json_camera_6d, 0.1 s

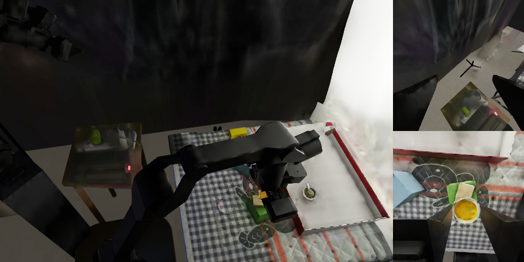R 181 169 714, 9 61 78, 24 75 -62, 37. L -400 -265 839, 45 -8 89, 81 45 -37, 86. Camera 769, 0 -64 -77
{"right": {"position": [0.181, 0.169, 0.714], "rotation": [0.967, -0.243, 0.077, 0.238, 0.750, -0.617], "gripper": 0.037}, "left": {"position": [-0.400, -0.265, 0.839], "rotation": [0.370, -0.890, -0.267, 0.813, 0.449, -0.371], "gripper": 0.086}}

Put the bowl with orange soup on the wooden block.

{"right": {"position": [0.187, 0.175, 0.728], "rotation": [0.968, -0.239, 0.071, 0.230, 0.750, -0.620], "gripper": 0.026}, "left": {"position": [-0.400, -0.265, 0.839], "rotation": [0.370, -0.890, -0.267, 0.813, 0.449, -0.371], "gripper": 0.086}}
